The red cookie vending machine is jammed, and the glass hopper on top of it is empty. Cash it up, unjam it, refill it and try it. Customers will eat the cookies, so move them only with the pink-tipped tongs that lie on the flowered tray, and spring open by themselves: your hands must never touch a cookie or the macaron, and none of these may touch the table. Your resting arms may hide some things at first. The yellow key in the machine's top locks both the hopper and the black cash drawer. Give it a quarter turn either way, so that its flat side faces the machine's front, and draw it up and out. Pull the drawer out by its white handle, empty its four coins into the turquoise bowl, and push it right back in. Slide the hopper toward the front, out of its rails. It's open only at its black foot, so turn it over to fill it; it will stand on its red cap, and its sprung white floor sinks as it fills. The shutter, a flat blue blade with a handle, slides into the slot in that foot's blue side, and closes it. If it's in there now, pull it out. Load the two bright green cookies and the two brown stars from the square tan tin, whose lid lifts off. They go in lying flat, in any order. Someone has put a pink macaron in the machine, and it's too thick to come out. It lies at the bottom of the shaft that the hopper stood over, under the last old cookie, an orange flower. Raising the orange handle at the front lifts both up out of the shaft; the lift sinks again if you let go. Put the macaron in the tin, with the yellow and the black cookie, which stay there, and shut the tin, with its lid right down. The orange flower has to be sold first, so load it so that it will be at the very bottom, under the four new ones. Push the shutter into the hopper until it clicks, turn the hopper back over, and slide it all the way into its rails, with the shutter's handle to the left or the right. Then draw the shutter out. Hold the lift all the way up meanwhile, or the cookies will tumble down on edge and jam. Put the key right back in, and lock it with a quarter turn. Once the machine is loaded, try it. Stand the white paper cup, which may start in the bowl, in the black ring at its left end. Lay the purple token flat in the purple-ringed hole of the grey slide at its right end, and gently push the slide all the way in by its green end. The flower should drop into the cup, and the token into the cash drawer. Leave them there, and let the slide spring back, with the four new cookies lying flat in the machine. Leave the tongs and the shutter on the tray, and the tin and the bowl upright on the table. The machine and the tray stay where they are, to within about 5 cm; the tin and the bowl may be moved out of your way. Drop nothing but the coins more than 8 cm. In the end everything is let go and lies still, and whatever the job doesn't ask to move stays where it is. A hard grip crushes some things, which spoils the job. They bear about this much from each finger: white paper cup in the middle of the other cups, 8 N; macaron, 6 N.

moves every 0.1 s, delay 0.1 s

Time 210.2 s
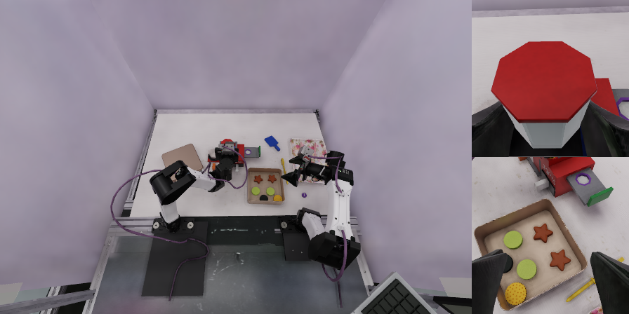C559 R556683347418533547550502587082 L491699387502502600600500498063

hold
L499500496
L499500490
L499500482
L499499476
L499499473
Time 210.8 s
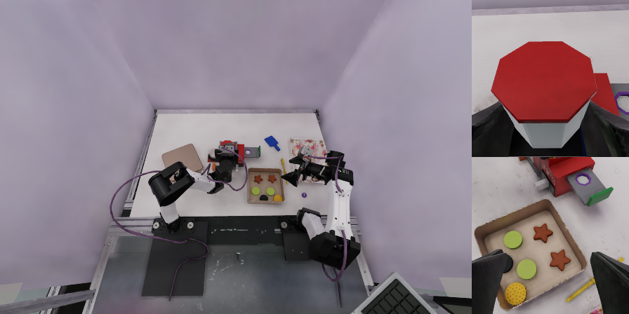C559 R556683347418533547550502587082 L491699382502502600600500498063

L498499472
L498497469
L498494467
L499493471498499498490
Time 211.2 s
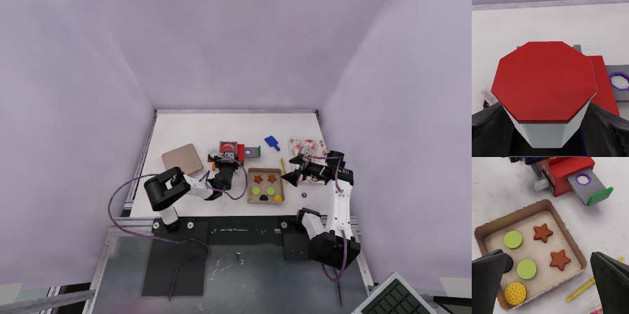C559 R556683347418533547550502587082 L491699372503503600600502497063

L500492478496499497490
R498499500504498499500 L500491486494499496490
R497497500508497497500 L500492489493499495490
R492498499514495494500 L504494493491499495490
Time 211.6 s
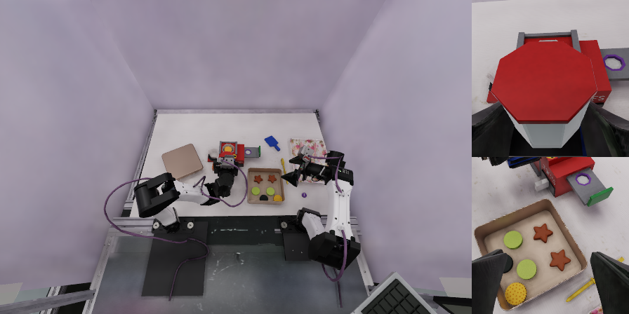C559 R557683347418533547550501587082 L490698366504508600600502496063

R487498498520492491500 L508493496490500494490
R483501496522489489500 L511490499490500493490
R483502498523489488500 L512491499490501492490
R485503500523490488500 L511492498488501492490
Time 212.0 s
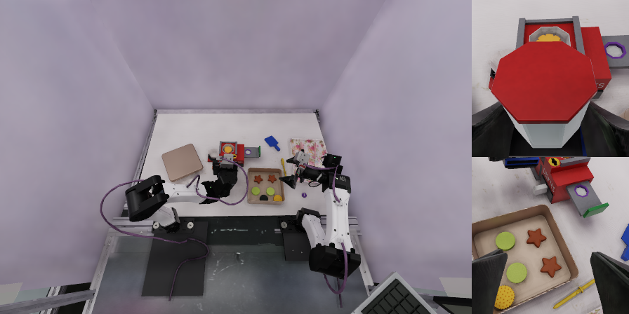C559 R552681345417531545541479589082 L491698364504519598600501496063

R485504501524490488500 L512492498487502492490
R485504501524491488500 L512490498485502491490
R485503502525491488500 L512489498484502490490
R485502502525491488500 L511489498482501490490
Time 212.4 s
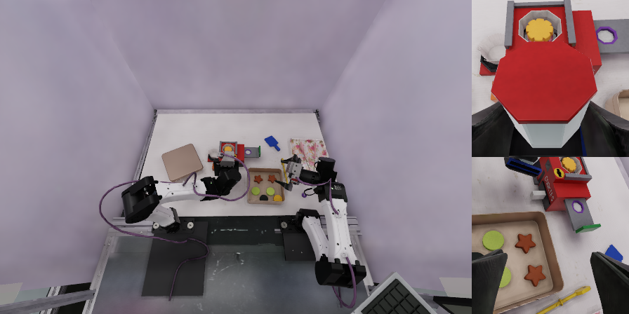C559 R546682343414531542526457586082 L493698362508533594600497493063

R486502503525491487500 L511490498480501490490
R486501504525491487500 L512490495477502490490
R486502504526491487500 L513490494475502489490
R486502504526492488500 L514491492473503489490
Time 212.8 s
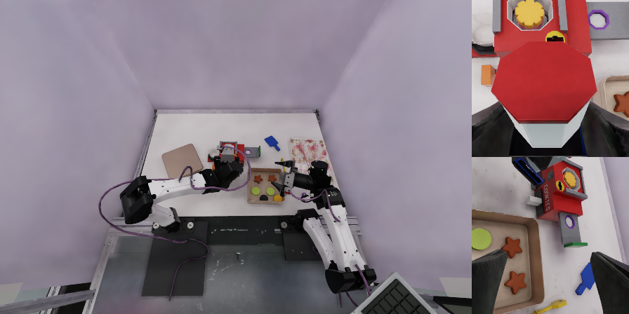C559 R541682341413532538510437577082 L495696361511551585599489493063

R485502503526492488500 L515493491472503490490
R485500503527492488500 L515497490470504490490
R485499504527492488500 L516500490469504491490
R485499505528492489500 L516500489469504491490
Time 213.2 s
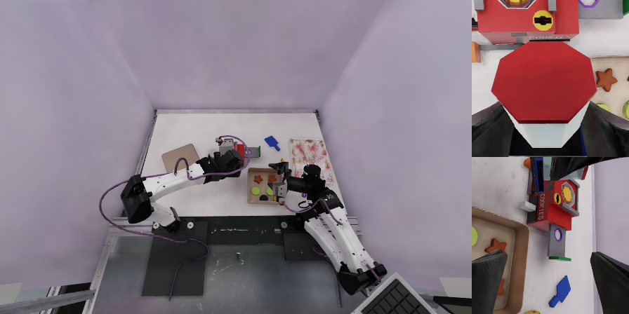C559 R535683339412534534493422562082 L496694359518570569598480495063

R485499505528492489500 L518498489470505491490
R484498504528492489500 L519495488470505490490
R484496503528492490500 L519494488470505490490
R484496503528492490500 L518494488470505489490
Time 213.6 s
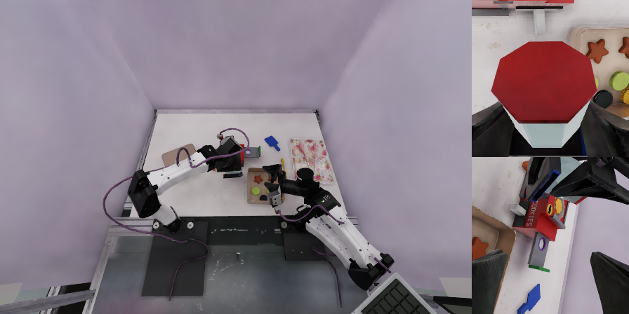C559 R529683338412537531478412541082 L499695356524586546597474498063

R485497504527492491500 L518494488471505489490
R489497505522495493500 L515494490477504491490
R489498505519496494500 L515493491480504492490
R490499504516496495500 L515492493482503492490
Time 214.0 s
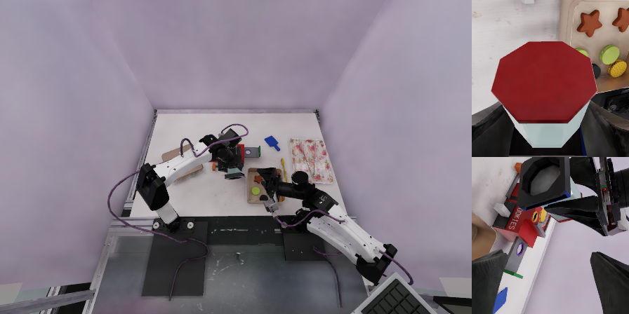C559 R525682337413538530467408521082 L501695353529593524595470503063

R489499503515496495500 L514492495483503492490
R492500504512497497500 L512493499487502493490
R491499503511497497500 L511494499487502493490
R491500502511497498500 L512493498487503493490
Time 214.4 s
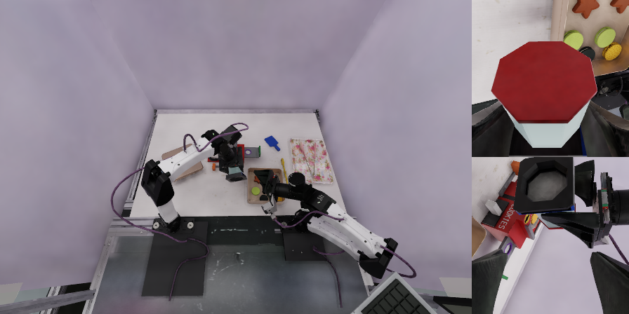C559 R523683336413539530462408510082 L502695352532594511594468506063

R491499501509497498500 L512493499488503493490
R492500501508498499500 L511493501490503493490
R494499502506499499500 L510494500492503493490
R495499503505499500500 L509493502494503494490
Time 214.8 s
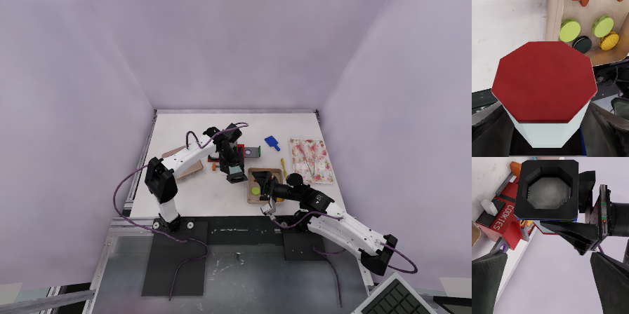C559 R521683335413540529459409504082 L503694350534594503594466509063

R496499503504500501500 L509494503496502494490
R497498503503500501500 L509494505497502495490
R497498503503501502500 L508495505498502495490
R497498503502501502500 L508495505498502495490
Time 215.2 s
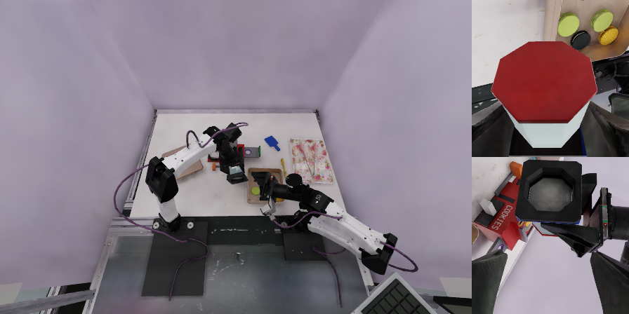C559 R521683335413540529458409502082 L504694350535594500593465509063

R497499503 L507496505499501495490
R498498502 L505497503499501497490
R499499501 L504498501
L503499501
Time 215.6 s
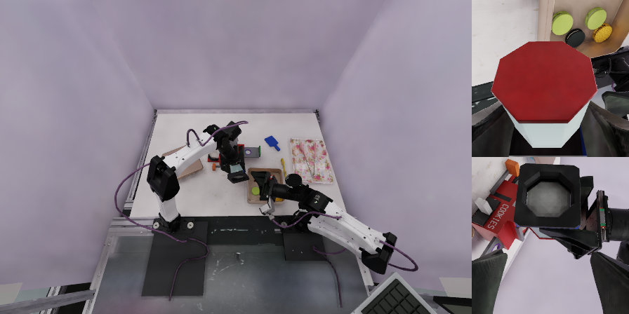C559 R520682336413539530460408500082 L505693351538593498592462509063

hold
hold
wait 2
R497501501
R493501503500499501500
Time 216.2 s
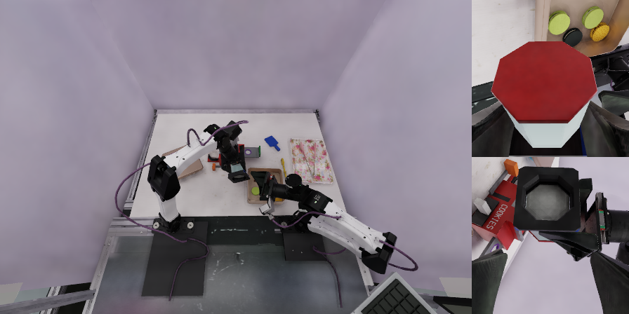C559 R520682336413538530460408501082 L506693351538592498592462509063

R489503506
R487505508
R486504508
R485502507
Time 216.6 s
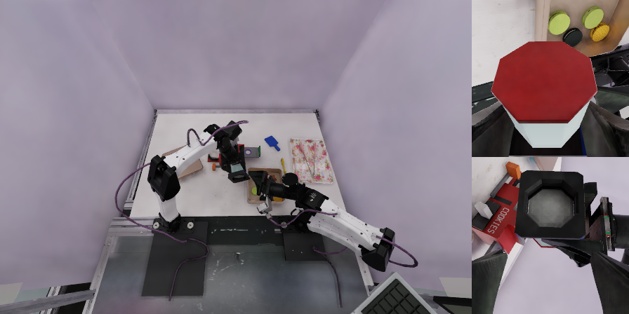C559 R517685338413540529459409501082 L506693351538592498592462509063

R485500507
R485500508
R485500508501501503500
R484499508501501503500
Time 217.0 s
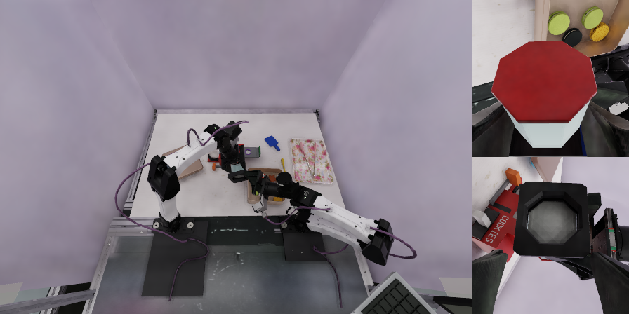C559 R512687339413540528459409501082 L506693351538592498592462509063

R482501508501501503500
R482501508501501503500
R486499507502501503500
R488498506
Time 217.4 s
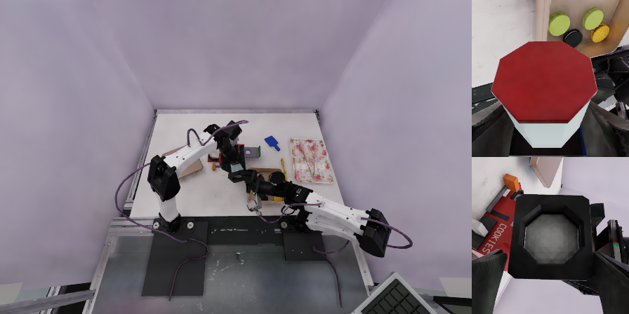C559 R506690341412540527459409502082 L505693352538592499592462508063

R491499505
R491500505500501501500
R491501505
R494499504
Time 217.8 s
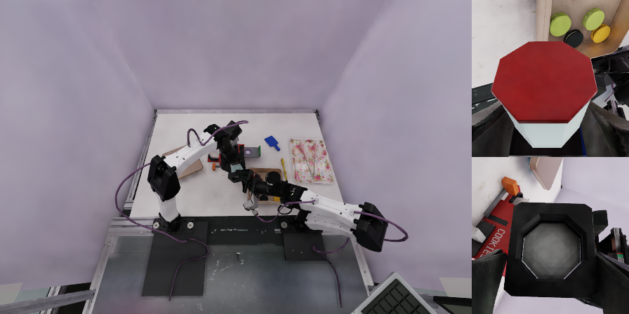C559 R504691342412539528459409502082 L505693351538593499592462508063

R494500503
R494500503500500500500
R494501503
R496501502
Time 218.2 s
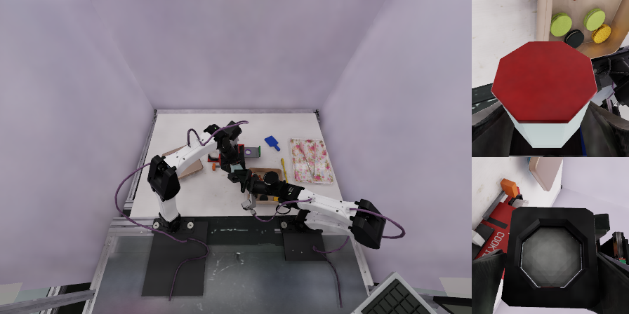C559 R502692342412539528460408502082 L505693352538593499592463509063

R498500501500500499500 L501498500
L501498500
L501498500
R500500500499500499482 L501498500
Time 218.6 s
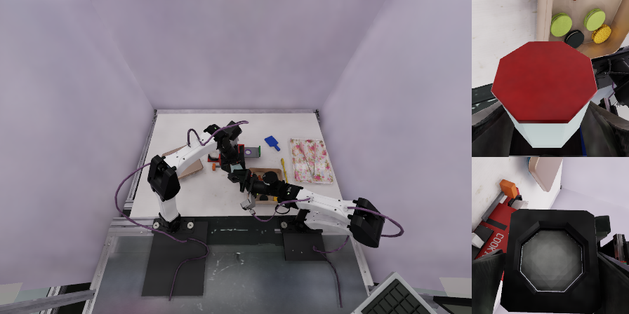C559 R502692343412539528460408501082 L505693352538593499592463509063

R500500500499500499482 L501498500
R500501500499500498486
R501502500499500498489
R501502500499500498489
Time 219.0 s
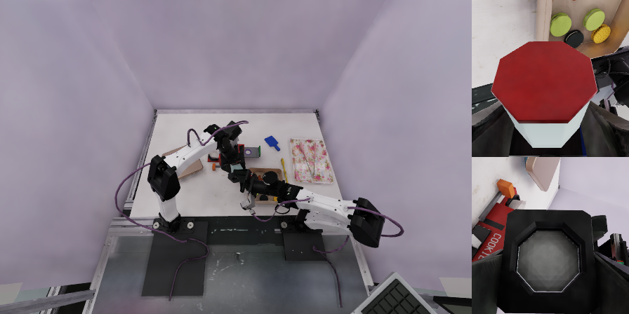C559 R501691343412538528461408501076 L505693352538593499592462509063

R501502500499500498489
R501502500
R501503500
R501503500
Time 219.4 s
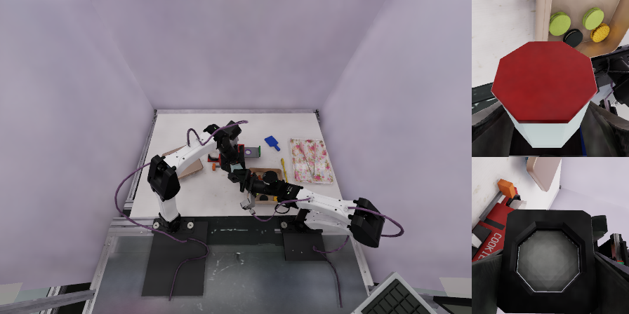C559 R501691343412539528460408502076 L505693352539592498592462509063

R501503500
R501503500
R501503500
R501504500
R501504500
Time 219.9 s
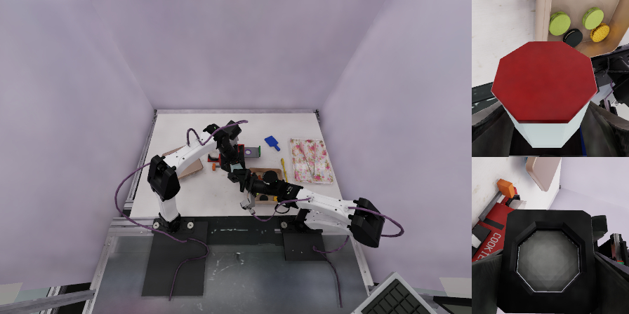C559 R501691343412539528460408501076 L505693352538592498592462509063

R501504500
R501504500
R501504500
R501504500
R501504500
R501504500
R501504500
R501504500
R501504500
R501503499
R501503499
R501503499
R501504499
R501503499
R501503499
R501503499
R501504499
R501503499
R501503499
R501503499
R501504499
R501503499
R500502500
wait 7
L500500500500500500514
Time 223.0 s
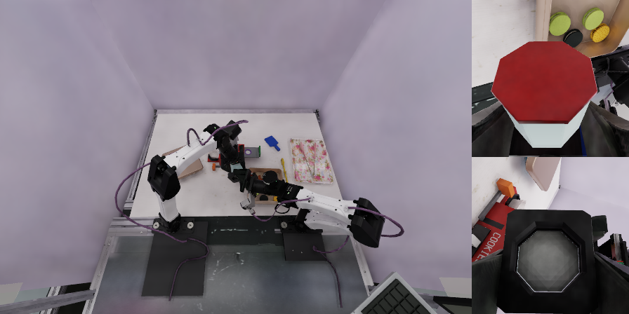C559 R501691343412539528460408501076 L505693352538592498592462509063

hold
hold
R495481503504500506490 L499501499500502499491
R487456508509500514490 L498503498500503500489
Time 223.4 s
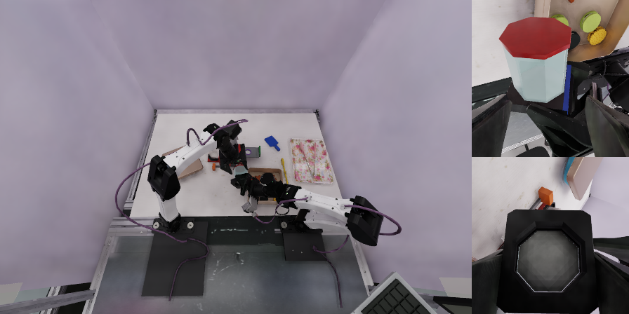C559 R505705341420554524446416510076 L506692352538592499592462511074

R485452509510500516490 L498503498500503500491
R485453509510500516490 L498503497
R485457509509500515490 L498503497
R487464508508500512490 L498503497
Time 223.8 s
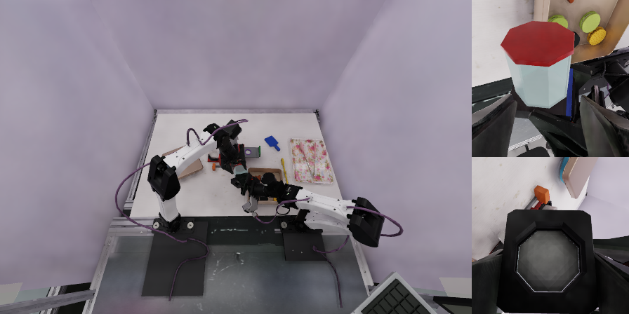C559 R504699341417549526451413507076 L506692352538592500592462511066

R490474506506500509490 L498503497
R493483504504500507490 L498503497499501500521
R493484504504500506490 L499502497499501500521
R494486503504500505490 L500500498499500500516
